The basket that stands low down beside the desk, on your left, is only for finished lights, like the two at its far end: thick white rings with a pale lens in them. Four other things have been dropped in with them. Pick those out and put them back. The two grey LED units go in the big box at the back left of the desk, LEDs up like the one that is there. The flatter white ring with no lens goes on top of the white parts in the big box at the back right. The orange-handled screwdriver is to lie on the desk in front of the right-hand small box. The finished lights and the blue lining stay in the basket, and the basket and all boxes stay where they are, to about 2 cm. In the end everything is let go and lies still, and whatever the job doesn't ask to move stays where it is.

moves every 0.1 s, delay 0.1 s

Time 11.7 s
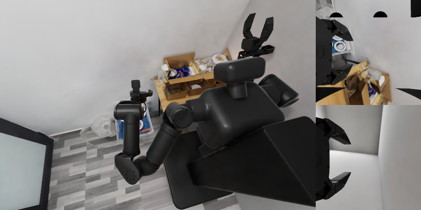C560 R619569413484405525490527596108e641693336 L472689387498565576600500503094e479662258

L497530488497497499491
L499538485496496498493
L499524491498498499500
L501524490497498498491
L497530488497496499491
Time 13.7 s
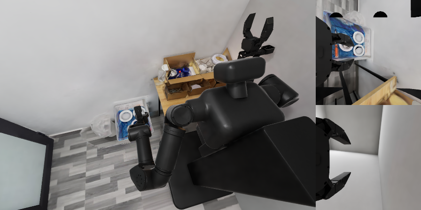C560 R619569413484405525490527596108e641693336 L465744366484576563597499525053e495663249

L496529490498497499491e502505503
L496536486497496499493
L498523492498497500500
L499523494498497499492
L496529493498497500492
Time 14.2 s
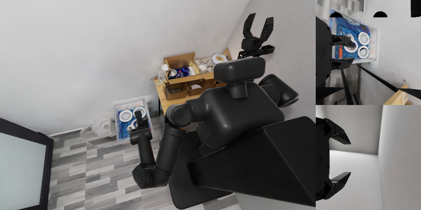C560 R619569413484405525490527596108e641693336 L463757362482578559595499530042e497666250

L496536490497496499494
L499523494498498499500
L498523498499498500495
L497528499500498500495
L499531498
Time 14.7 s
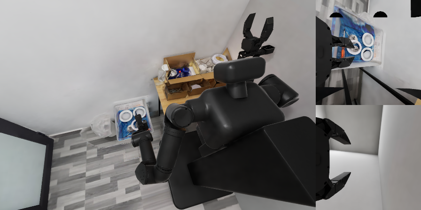C560 R619569413484405525490527596108e641693336 L462771359479580556594500535034e498671254

L499525499499499499500
L499520501
L500515503
L500513503
L501510503
